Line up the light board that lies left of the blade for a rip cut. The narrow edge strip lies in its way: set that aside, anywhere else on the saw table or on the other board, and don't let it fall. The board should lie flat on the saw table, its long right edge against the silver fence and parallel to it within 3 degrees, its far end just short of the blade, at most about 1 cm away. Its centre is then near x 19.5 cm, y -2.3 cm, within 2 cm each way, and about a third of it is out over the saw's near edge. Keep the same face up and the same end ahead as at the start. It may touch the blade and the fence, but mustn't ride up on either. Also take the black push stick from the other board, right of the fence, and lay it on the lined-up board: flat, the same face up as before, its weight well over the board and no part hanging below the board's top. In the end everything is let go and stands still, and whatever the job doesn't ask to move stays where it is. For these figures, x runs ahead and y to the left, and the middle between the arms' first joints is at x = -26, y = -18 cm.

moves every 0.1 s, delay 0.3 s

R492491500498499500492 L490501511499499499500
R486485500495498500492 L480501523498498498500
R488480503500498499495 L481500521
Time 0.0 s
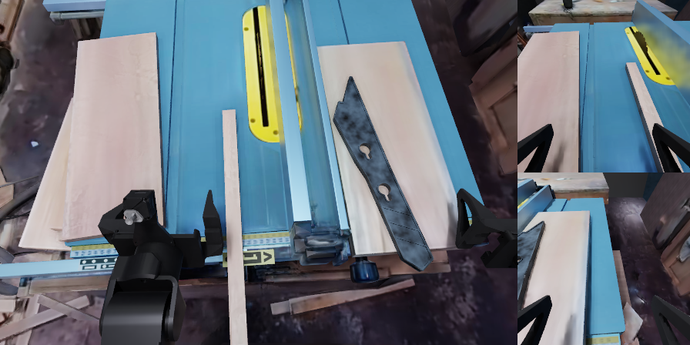C567 R579610285501537593600500499099e589606165 L465612286501539592600499500099e453606168

R487477505502498499490 L478500521499498501500
R485483502497498500490 L478505523497498499500
R482479503498497501500 L472506529496497499500
R482475505500497501491 L470501531497496499500
R483477504499498500491 L472503529497497499500
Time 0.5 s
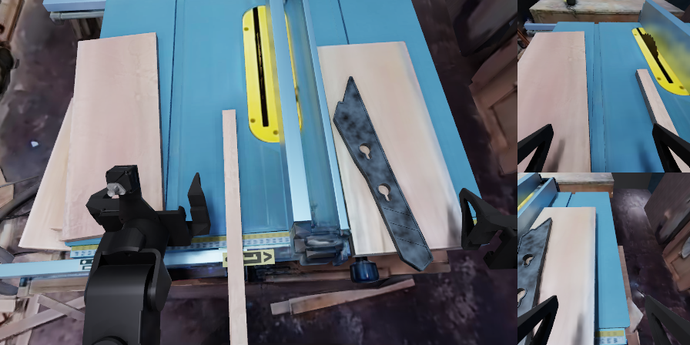C567 R574606284498546589600499503081e588606168 L458614295500543590600496502099e450606176

R482478503498498500500 L473506527496497499500
R481477504499497501491 L470505528496497499500
R483476504499498500491 L471504529497497498500
R484478503499498500495 L471504528497497499500
R482477504499497501491 L472506527496497499500
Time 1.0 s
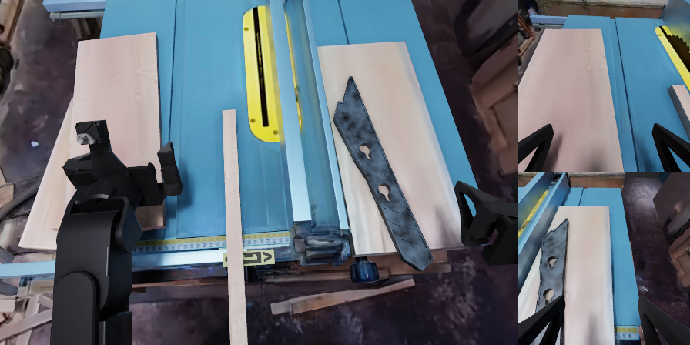C567 R567597285493551586600500508068e586606175 L446615309498548588600494506099e444603190

R483479503498498501491 L471506528496496498500
R483479504499498501500 L471504528496496498500
R488485503 L471504527496497498500
R496492502e503499507 L473504525497497498500
R499497501e506499503 L475505521497497499500
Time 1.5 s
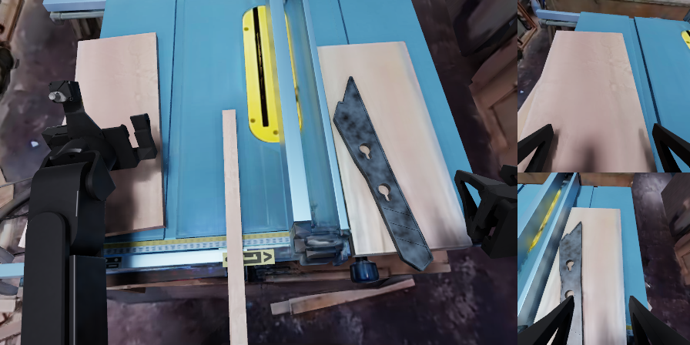C567 R561590285491557582599500511054e584607182 L436617322496553585599492510099e440598203

R498497501 L481505517497498499500
R502497502 L484504514497498499500
R503497502 L487502512
R503497502 L489500510
R502498501 L490500508499499499500
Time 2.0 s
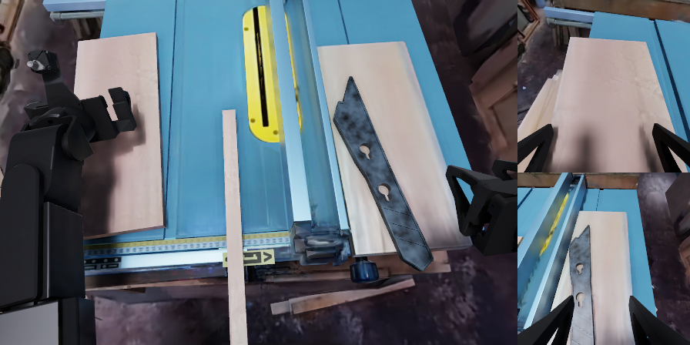C567 R557588285489556582599502512054e582606184 L425618333494557582599491514099e436591216

L491501507
L491499507
L491499507499498500500
L492499507
L495498506
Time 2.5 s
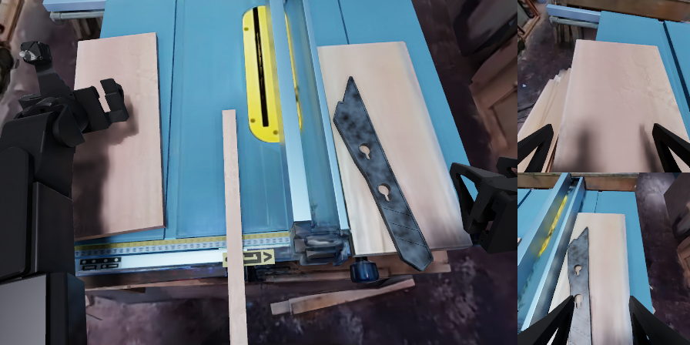C567 R558587286489556582599501512054e583606185 L422619336494558581598490515099e434587220

Re506499501 L496498503
Re506499501 L496498501
L497498502
L497498502
L497498501
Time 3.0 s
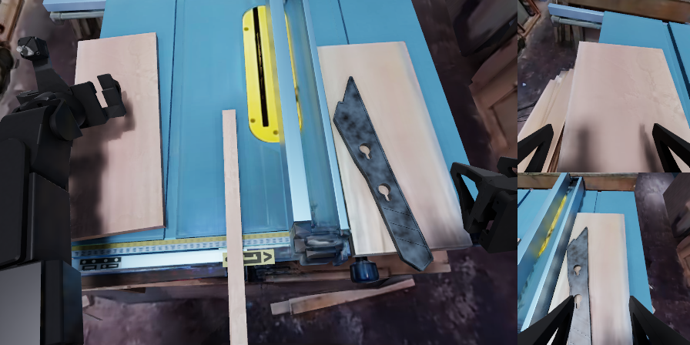C567 R559587286490556582599500512054e584606185 L421619338494559581598489516099e434585222

L498497502
L499497501
L500498501
hold
hold
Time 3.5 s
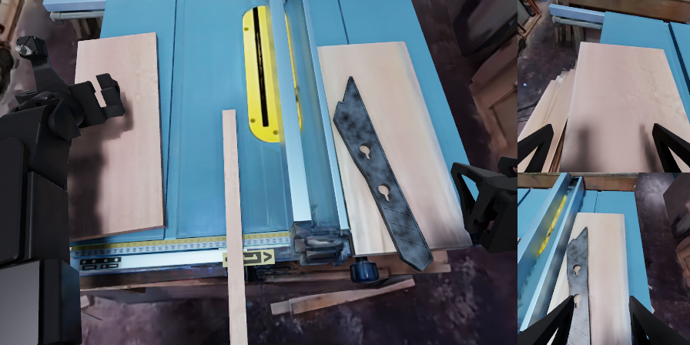C567 R559587286490556582599501512054e585606185 L420619338493559581598489516099e433585223

R494501501e499500502
R482501505500498504500e497499508
R466503509498496507500e494498516
R451507512496494509500e491496525
R433511512494492511500e486495532
R422514509492492511500e481493537
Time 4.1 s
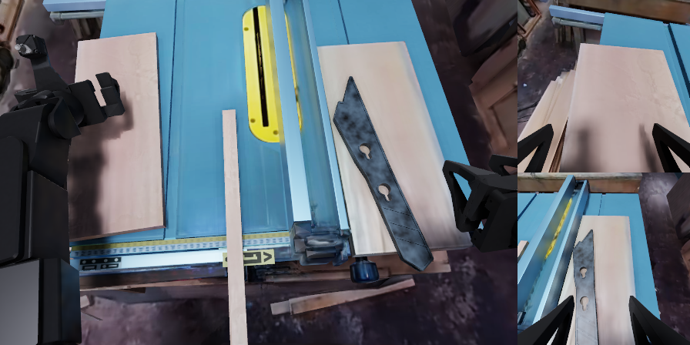C567 R553586287485554583599506514054e584605189 L420619338493559581598489516099e433585223

R415516505490492509500e478489541
R415520499489492506500e477486543
R417523493489493502500e476483543
R426528487488495498500e475480542
R435531484489496494500e474478540
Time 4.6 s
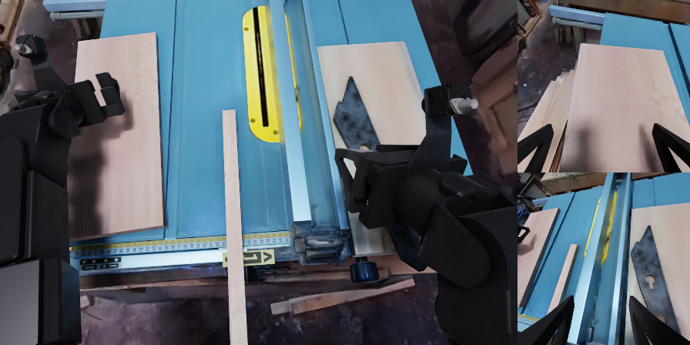C567 R516591291464559572593529522054e577600207 L420619338493559581598489516099e433585223

R449533484492498490500e475477536
R463533486494500488500e476477532
R476531489496501487500e478478527
R486526493499503487500e480479523
R494521496500503488500e483482518
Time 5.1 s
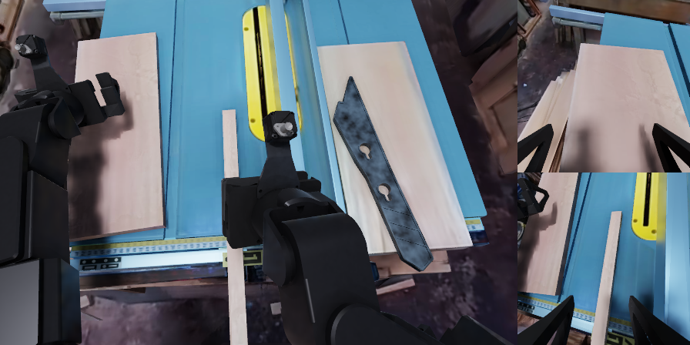C567 R488604284468574560595525520054e567590226 L420619338493559581598489516099e433585223

R496516497500502491500e487487512
R499509500501502495500e491492507
R498504501e494497503
R497501500
R498501500
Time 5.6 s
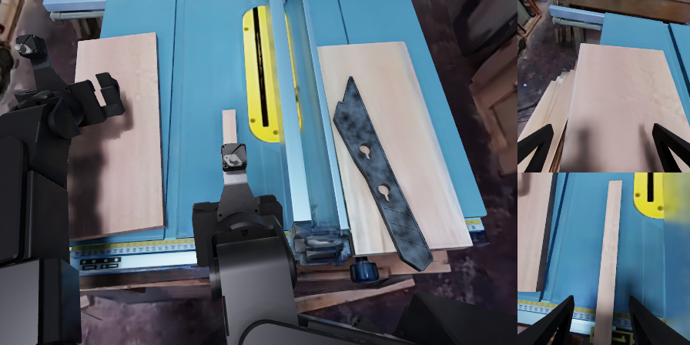C567 R485613282482578560598511515054e561582235 L420619338493559581598489516099e433585223

R497500500
R497500500
R498500500
hold
hold
hold
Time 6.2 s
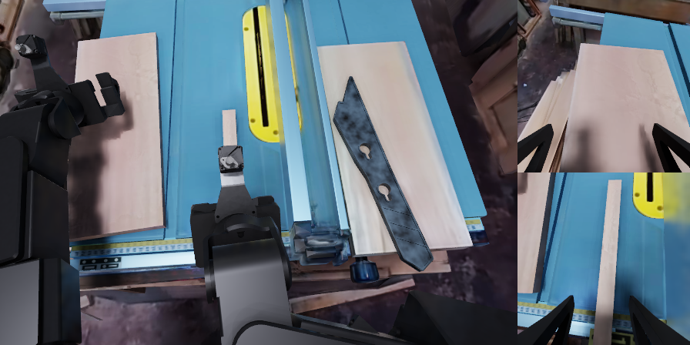C567 R485614282483578560598510515054e560582236 L420619338493559581598489516099e433585223

R499512499 L499507500
R498524499 L500514501499500499500
R499534493497501500500 L500520499497500499500
R502538490495502499500 L501518500
R502530493496501500500 L502511501
R502523496497501500500 L503509501
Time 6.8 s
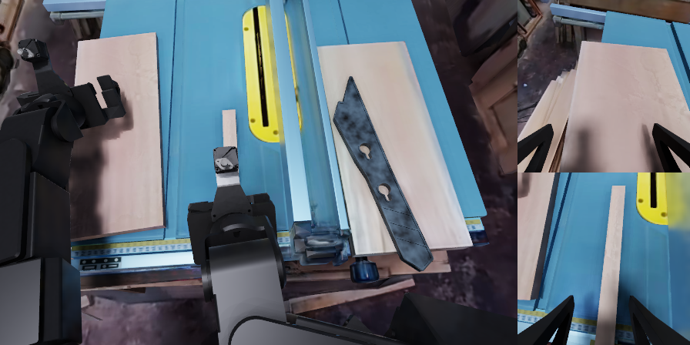C567 R483619283483576563598508516054e559583234 L420623338493559580598490517099e433585223

R502515495497502500500 L504510499
R501510494497501501500 L506511498
R499505494498500501460 L507512497
R501506494498501501460e501500500 L507512496
R500494495498501501473 L508512496
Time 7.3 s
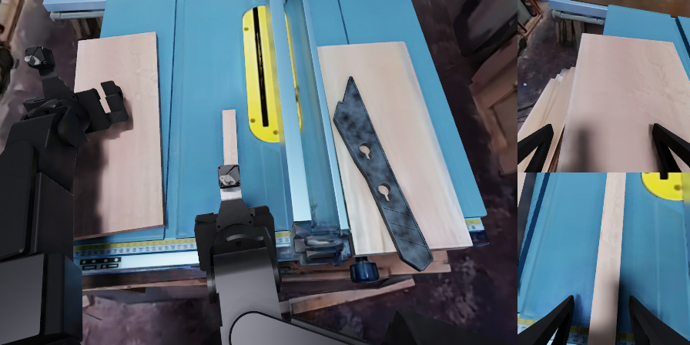C567 R484626283484577562598507516054e558587230 L420624339492558581598490517099e433584224

R500481497498499500488 L509512496
R502470505501499500488 L509512496
R501457516504499502489 L509512496
R502458520506500502490 L509512496497501499500
R505463520505500502490 L509512496497501499500
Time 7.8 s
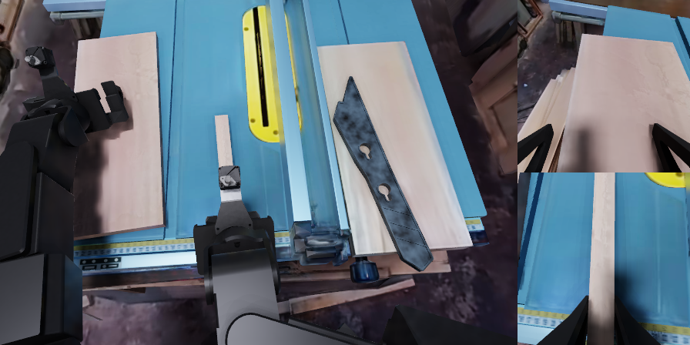C567 R484624279485582556599508514023e558584233 L419624339492558581598490517099e433584224

R506471516 L509511496
R506472516503500501490 L509511496
R504474514503500501490 L509511496
R503481510503500501490 L509511496
R504484508 L509511496
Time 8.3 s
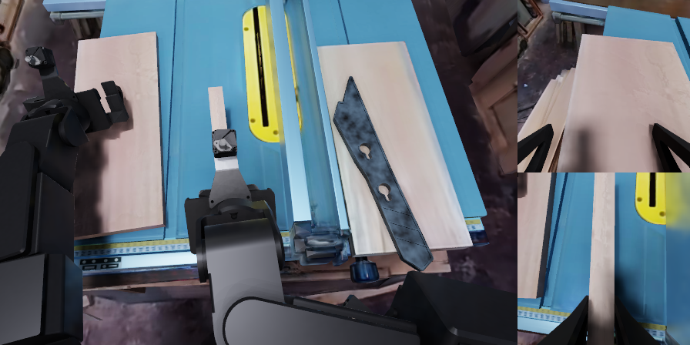C567 R484610286484580557599509515023e559577240 L420624339492558581598490517099e433584224

R505485507 L509511496
R504483510503500501490 L509511496
R504483510503500501490 L509511497
R504485509 L509511496
R505485509503501502490 L509511496
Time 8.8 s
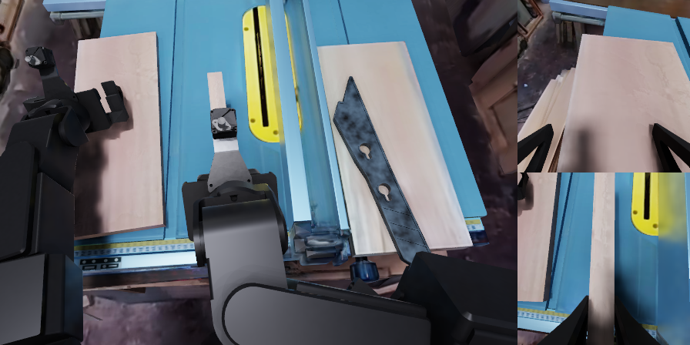C567 R484605288484580558598508515023e559573244 L420624339492558581598490517099e433584224

R505485509503501501490e505497503 L509511496
R504488507 L509511497
R504490507502501502490 L509511496
R503493505 L509511496
R503492505 L509511497
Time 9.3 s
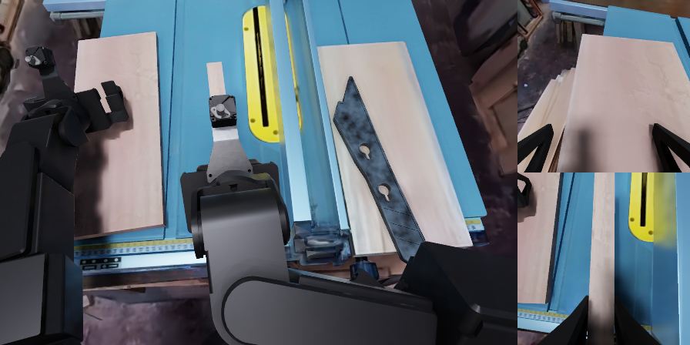C567 R485602289485580558599507515023e559571245 L420624339492558581598490517099e433584224

R503493505 L509511496
R503493505 L509511496
R503494505 L509511496
R503495504 L509511496
R502496502 L509511496
R500498501 L509511496
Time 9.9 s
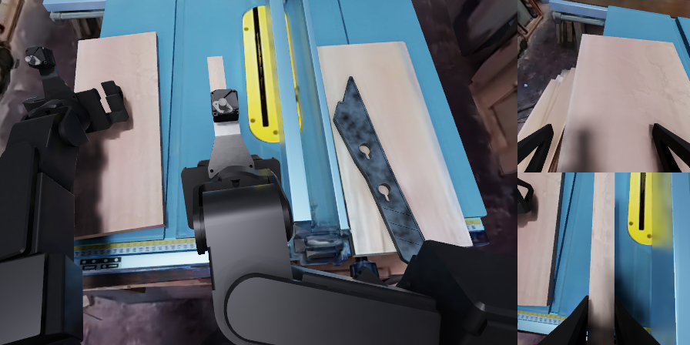C567 R485601290484579559599508515023e560571245 L420624339492558581598490517099e433584224

L509511496
L509511496
L509511496
L509511496
R515500503 L511511494
R530500506500501499490 L513510492497501499500
R529501507 L513509492498502499500
R528500507501501498490 L512510492
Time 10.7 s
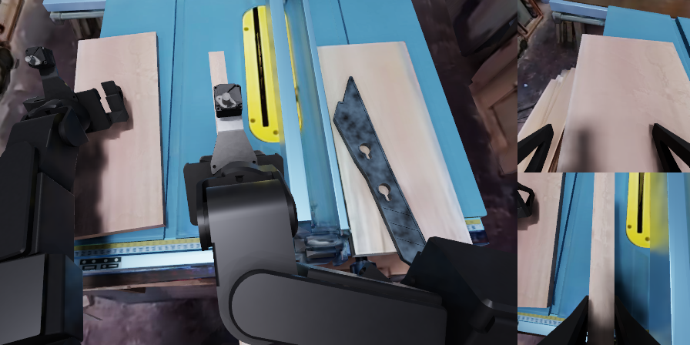C567 R486600291484579559598509515023e563571246 L420624339491558581598490517099e434584224

R528497505 L511510492498501499500
R531495505501499499490 L511509491497501498500
R526498506 L510509492497501498500
R526499506501501499490 L511509491497501498500
R528498505501500499490 L512509489497502498500
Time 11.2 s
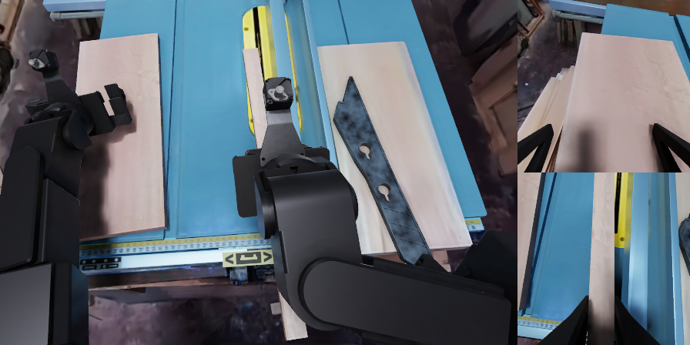C567 R500601293486579559599506514023e573571246 L421624337491558581598491517099e434586222

R533497505 L513509488497502498500
R528501505 L510509491497501498500
R527501505500502499490 L511509490497501498500
R527501503500501499490 L513509488496501498500
R532500503500500499490 L515509486497502498500
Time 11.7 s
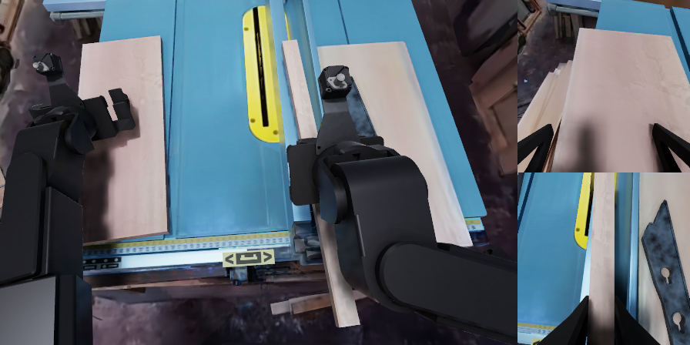C567 R518600297490579561599503512023e588569245 L424624334493561579598491516099e435588219

R528503503 L512508489497502498500
R528507503500502498490 L511508489497501498500
R528508501 L512508488497501498500
R533510501498501499490 L514508486497502498500
R530511500498503498490 L511508489497501498500
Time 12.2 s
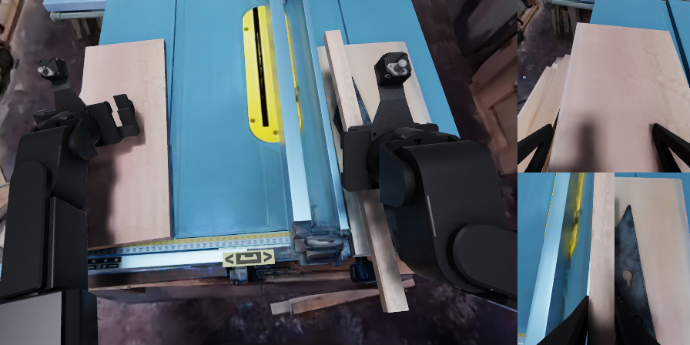C567 R530599301493578562599500511023e599567242 L426624331494563577598491516099e436591216

R526517501 L511508489497501498500
R524524500 L513508488497501498500
R532531499497502500490 L514508486497502498500
R531526499497504499490 L512508489497502499500
R531524502498503498490 L511508489497501499500
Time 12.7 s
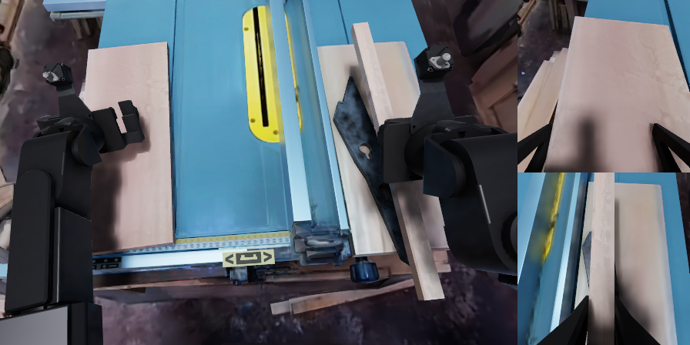C567 R540601303491577563599501514023e608568237 L429624327495565575598491515099e437593213

R527524503 L513508487497501498500
R533528502498503499490 L515507486497502498500
R533532500497504498490 L516508484496502498500
R525531498496503499490 L517507482496502498500
R513528496497502499490 L518507480496502498500
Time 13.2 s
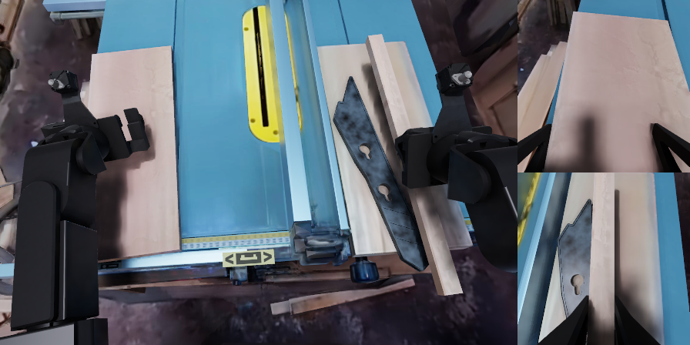C567 R552609305491577564599501512023e615570231 L432624322496567574599491514099e439595209

R507526496 L518507480496502499500
R504520495 L517507480496502499500
R502513494 L517507480496503499500
R502509495498500500519 L517507480496503499500
R501510495498500500519 L517507480496503499500
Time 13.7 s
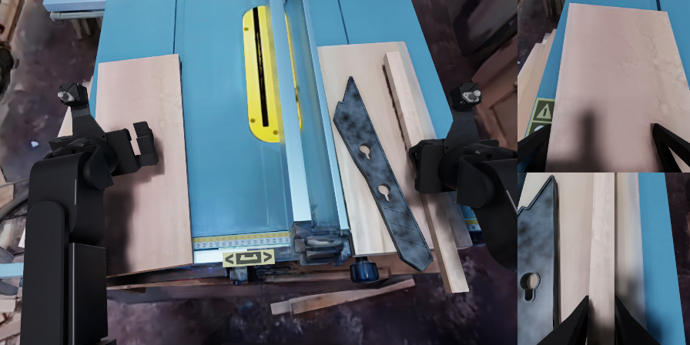C567 R560619306495578563600500509023e617572227 L437625315497571570599491513100e440598203

R501500494498501500514 L518507479497502499500
R500491493 L518507479497502499500
R488480490499496500509 L517507479497503498500
R482473489500494499508 L516507479498503499500
R476480485500492499518 L515506480
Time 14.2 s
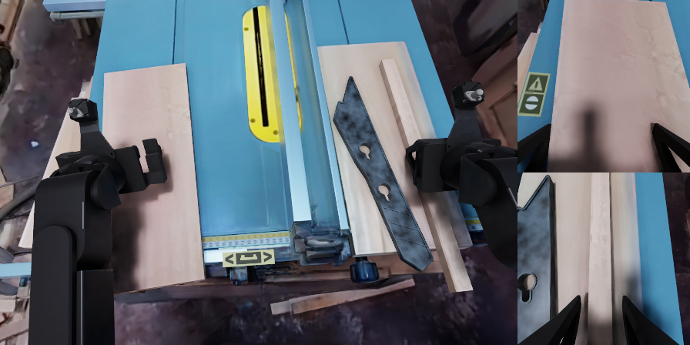C567 R559617304494579561600501508040e617572227 L442625307499573568599491512100e442601197

R472494482499491499515 L514506482
R475504481498493498508 L512506485498502499500
R484503488499496498500 L509506489
R480501490499495500510 L510507488
R480500491499495500510 L510507487
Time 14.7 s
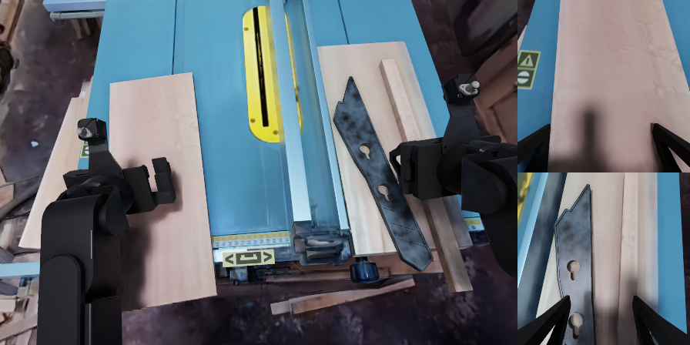C567 R551609299490580559599500517061e617570230 L446625300500574568599491510100e444603191

R481500490499495500505 L511507486
R482501491499496500500 L510506488498502499500
R488501494500497500500 L508506491
R491502496 L508506491
R494502497 L509507490
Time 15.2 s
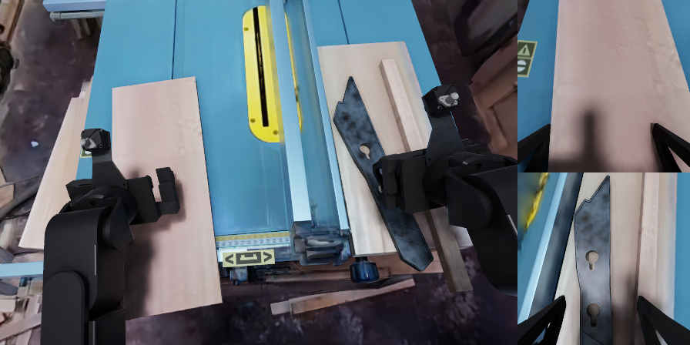C567 R545609296487581558598501521070e615570231 L447625297501573568599491509099e445604188

R495503497 L510507488
R495503497 L510507488
R495503497 L510506488
R495503497 L508506490498502499500
R496502498 L507506493
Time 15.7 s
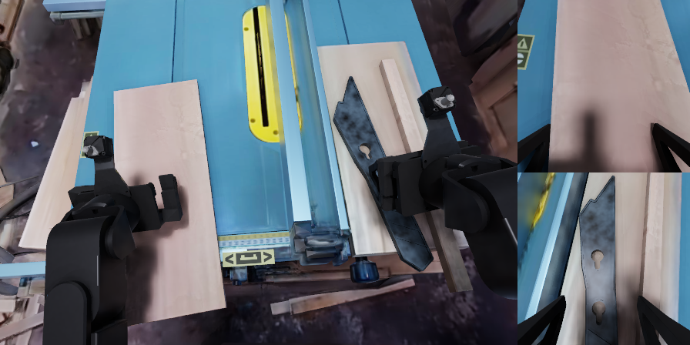C567 R544609295486581558598501522070e614570231 L449625294501573568599490509099e445604185

R499502499 L505506495
L505507495
L505507495
L505506496
L504506496
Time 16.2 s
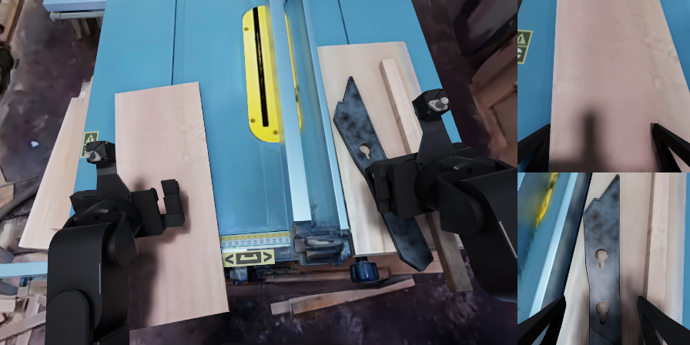C567 R543609295486581558597501523070e614570231 L450625293501573568599490508099e446604183

L504506496
L504506496
L504506496
L503506497
L503506497
L503506497
L503506497
L503506497
L503506497
L505506493
L507506490498502500500
L508506487498503500500
L508507487498503499500
L507507487498503499500
L506506487498503500500
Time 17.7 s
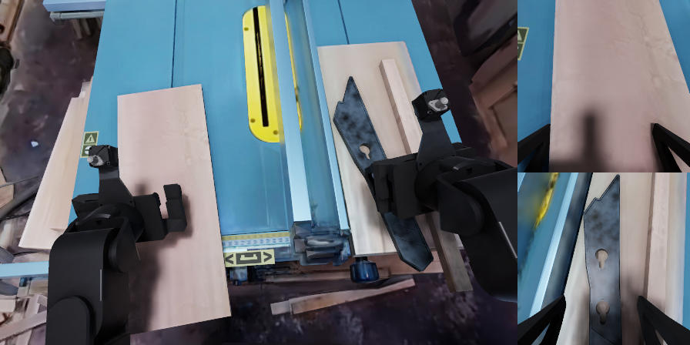C567 R543609295486581557597501523070e614570231 L451625291503574568599490507100e446605182

L506506487498503500500
L505507487498503500500
L504507487498503501500
L504507487498502501500
L502507490
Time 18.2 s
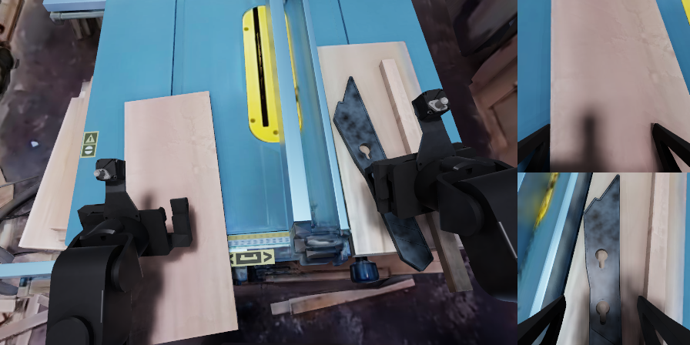C567 R543609295486581557597501523070e614570231 L454625286507573568599489502099e446605177

L500507494
L496504497498501497500
L494501498499502494500
L487497501500500495500
L482493504501499495500
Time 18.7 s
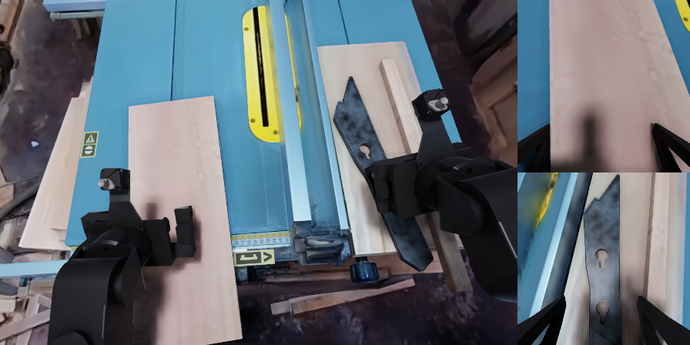C567 R543609295486581558597501523070e614570231 L457625283511574567599487499100e445605174

L484495505
L484497505
L487497505501498502500
L486497505501498502500
L486497505501497502500
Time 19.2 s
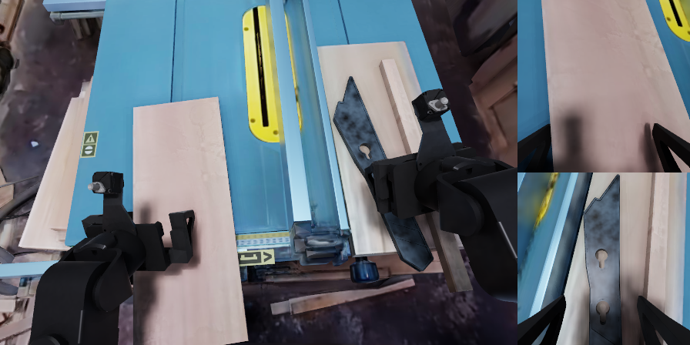C567 R543609295486581558597501523070e614570231 L457625282520573566597478495099e444604174

L486497505501497502500
L488496505
L488496505
L490497504
L495498503
L497498503
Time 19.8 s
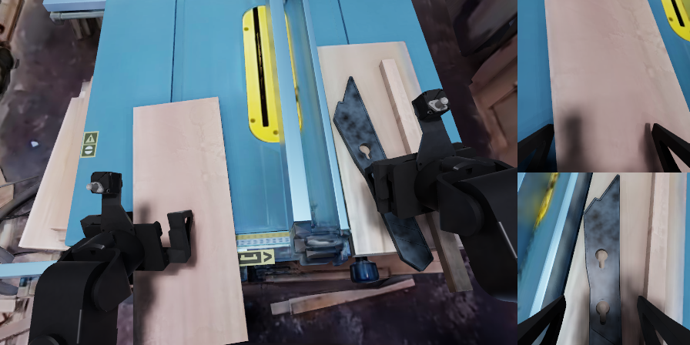C567 R543609295486581558597501523070e614570231 L456625282519573566598479496098e443604174

L498498503
L498498503
L499498502
L501498501
L501498501
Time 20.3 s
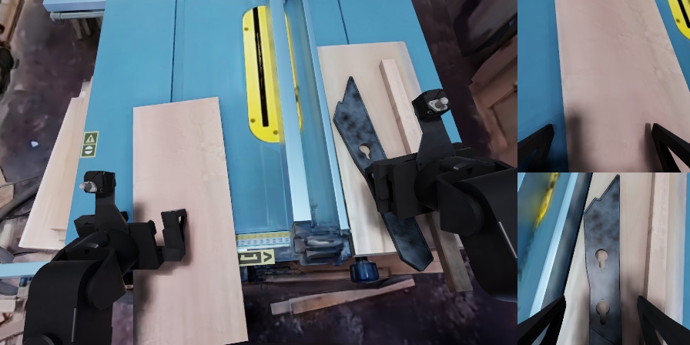C567 R543609295486581558597501523070e614570231 L454625283517573566598479497098e443604174

L501498501
L501498501
L501498501
L501498501
L501498501
L501498501
L501498500
L501498500
R500509500 L504498500500493500500
R500519500 L507497500500486500500
R502528498 L523496502502488497500
R502531496496501499500 L527495504502491497500
R501524497497501500500 L527496509501496497500
R500518498 L530496514501500497500
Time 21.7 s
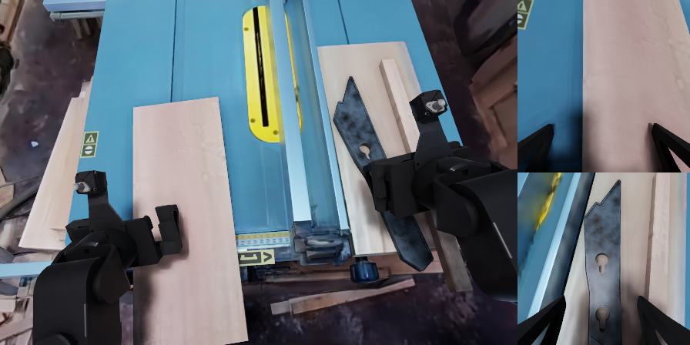C567 R542611296485579560597500524070e614571231 L451625283505574567598483512099e447605175

R500518496 L527497516
R500518497 L529501515
R499513497 L530502514500502498500
R499508497 L531502514500503498500e506499515
R499505497498501500461 L527503513499502498500e502499515
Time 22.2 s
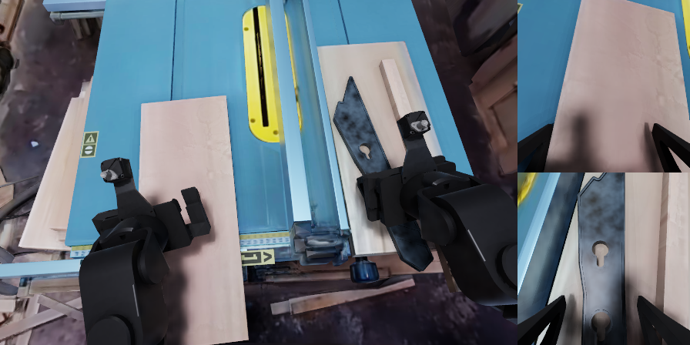C567 R543620295485580559597500525070e612575228 L460624289500573568596482520099e458607180

R499504497498501500461 L523503513499503499500
R499491498499500500475 L520503512
R499478498499500500491 L519503512
R498467501500500500491 L518503507
R497461505503499500491 L516502502e497499505
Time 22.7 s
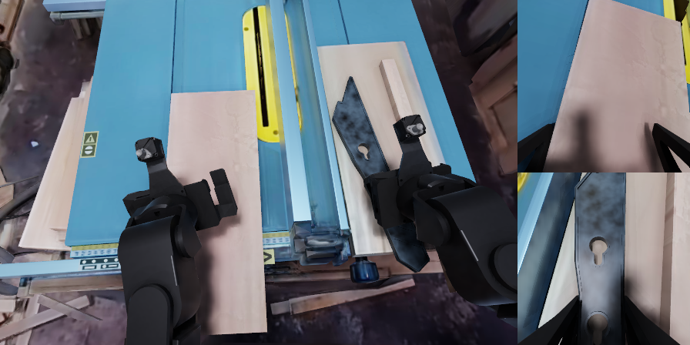C567 R543621295486581557597500524041e612575229 L468624295501573569596481519099e460607187

R497462507505499501490 L512502499e493499502
R497469505504499501490 L510503499499503500500
R501481503 L506502499
R502482505503500499490 L507502499
R503482505 L505502499
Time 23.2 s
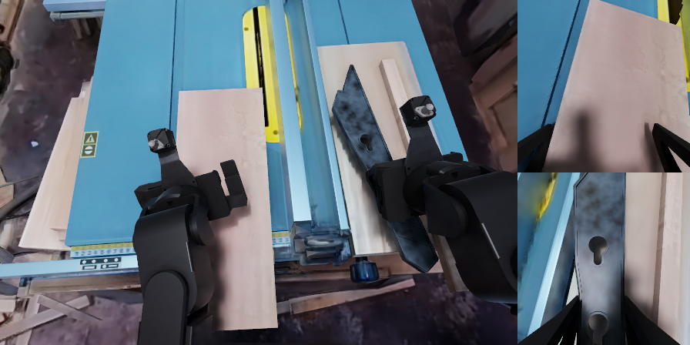C567 R540610293485582555597502524041e612571232 L472624297501573569596480519099e460606190

R501480505503499499490 L504502499
R501481505503499500490 L503502499e491499501
R501483504 L503502499e491499501
R502483504 L503501500
R502482505
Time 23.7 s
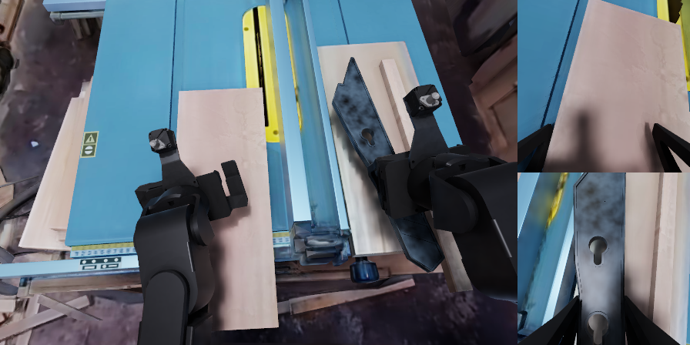C567 R539606294485582555597501524041e612570234 L472624297502573568596480519099e459606190

R502483505503500499490
R502487504503500499490
R502491504
R502492504
R502492503
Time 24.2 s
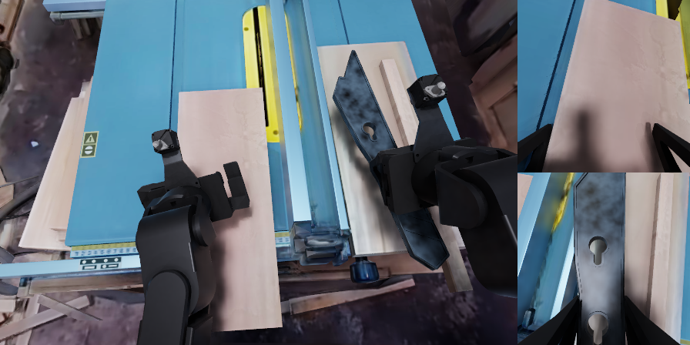C567 R539603294485582555597501524041e612568235 L473624297502573568596481518100e458606190

R503492503
R502493503
R503496502
R503498501
R503499501
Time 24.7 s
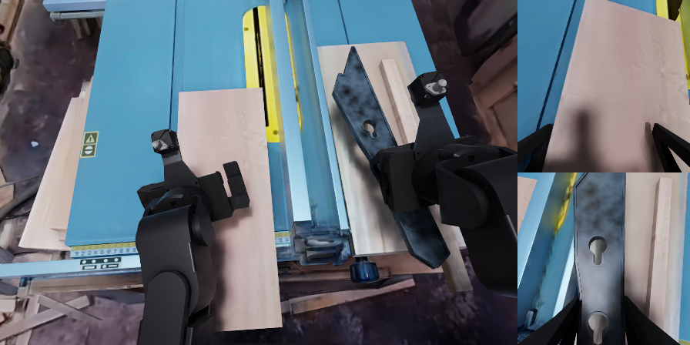C567 R539601294485581556597501525041e612567235 L473624297502573568596480518100e458606190

R502499501
hold
hold
hold
R485500498 L498493500
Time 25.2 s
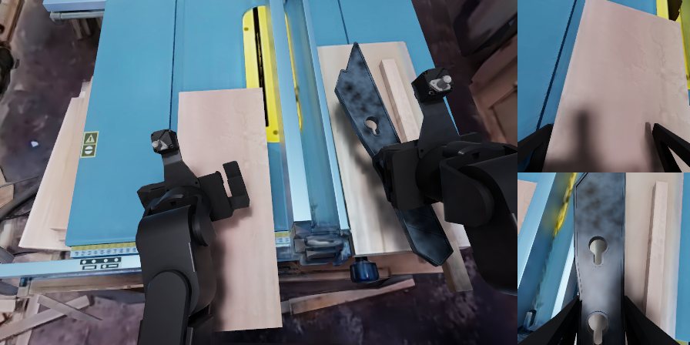C567 R539601295486581557597500524041e612567236 L473624297502573568596480518100e457606190

R471500496500502500490 L495486500
R467501495 L494485501
R458501493499498502490 L491479501503500500500
R463502495 L486475501503500500500
R457502495500500500490 L481471502504499501500
R465501496 L482478502504498501500
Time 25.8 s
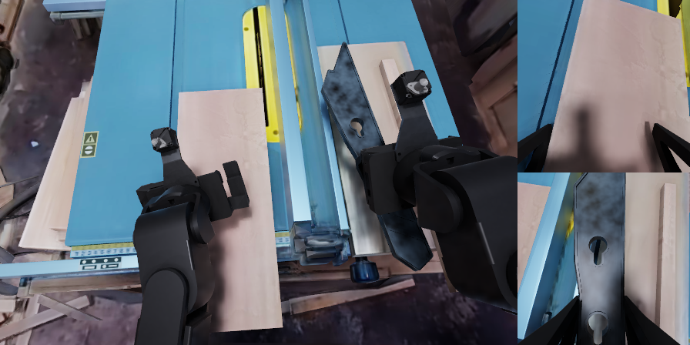C567 R531600293487581558598500521041e604568240 L473623296504576565596480518100e456605191

R467503495499500501490 L476479500504498502500
R467503496 L470477497504499503500
R455502494499500500490e456493515 L463472496505499503500
R464499494e467492512 L471479497504498503500
R468499496500499499490 L472484496506500505500
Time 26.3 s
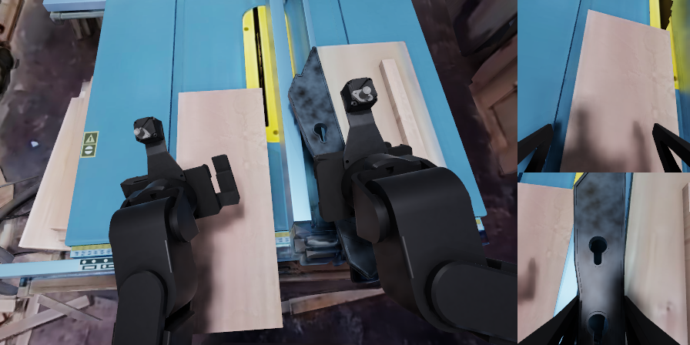C567 R518601292489581558598500518041e591568244 L468615296505574567597480515100e452605191

R467503495499502500490 L469486493507503506500
R457503494499501500490 L457486489507502508500
R464500493 L465491491505500507500
R469504495500501500490 L471490492505501506500
R468509497 L470487491507503506500
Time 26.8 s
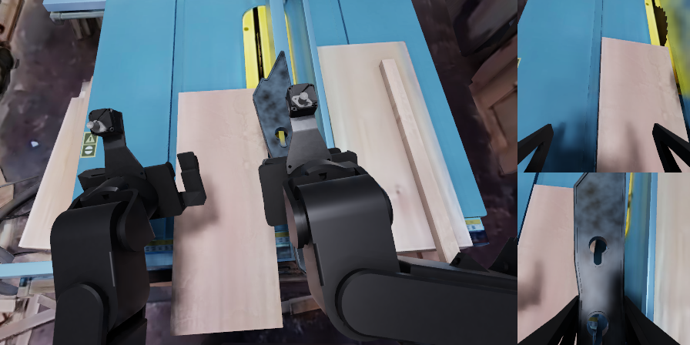C567 R502601289489581558598500517041e576566248 L455608295504568573599485508100e442602188

R460512494 L457487488507502509500
R465524489 L458488489506501509500
R481539489 L470489492505502507500
R495554489494503499490 L476490492505502505500
R497546493495503500490 L480492493504500504500
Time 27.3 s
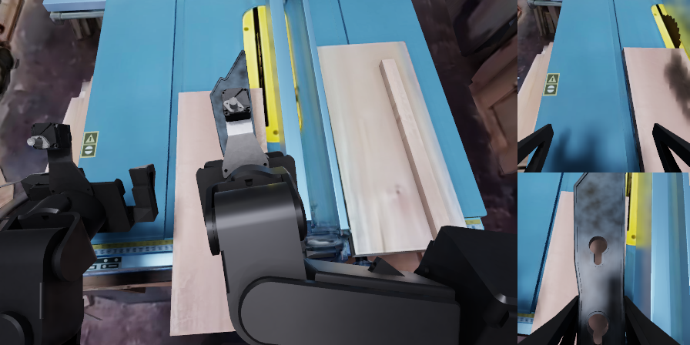C567 R486601290488578562598500519041e562568247 L442605293502561579600495500100e430599181

R495537494496502500490 L486495494501498503500
R492528492496501501490 L494495497
R491525490496501501490 L496494498
R493517491496501501490 L496494498
R493511490496500501490 L495494498
